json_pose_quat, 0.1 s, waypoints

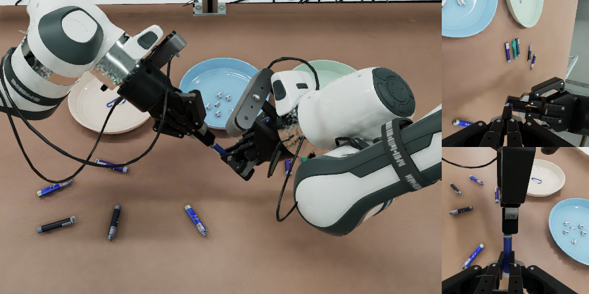R 463 -32 118, 26 55 -79, 91 -43 0, 12. L 486 10 142, -34 -73 -60, -10 -60 79, 3. Camera -8 -2 854, 55 -1 -83, -1 -100 1
{"right": {"position": [0.463, -0.032, 0.118], "rotation": [0.173, -0.800, -0.507, -0.271], "gripper": 0.012}, "left": {"position": [0.486, 0.010, 0.142], "rotation": [0.429, 0.885, -0.119, -0.134], "gripper": 0.003}}

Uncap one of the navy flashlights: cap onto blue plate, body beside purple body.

{"right": {"position": [0.462, -0.032, 0.117], "rotation": [0.169, -0.802, -0.509, -0.264], "gripper": 0.000}, "left": {"position": [0.483, 0.012, 0.142], "rotation": [0.330, 0.853, 0.266, -0.305], "gripper": 0.000}}
